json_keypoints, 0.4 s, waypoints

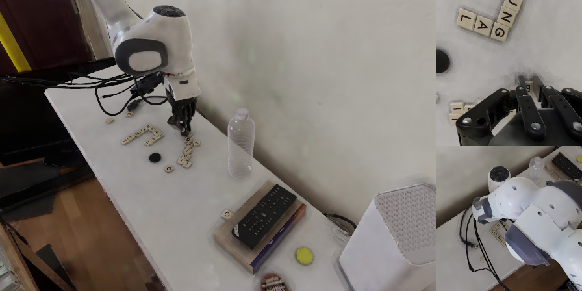R 562 -72 15, 0 0 -100, 94 35 0, 17. Camera 177 -588 575, 51 50 -70, 69 -73 -3
{"arm": {"points": [561.5, -72.4, 134.7, 544.3, -78.2, 14.6, 579.2, -65.3, 14.8]}}

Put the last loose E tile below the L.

{"arm": {"points": [560.2, -72.7, 158.1, 549.5, -75.9, 38.2, 568.5, -68.2, 38.0]}}
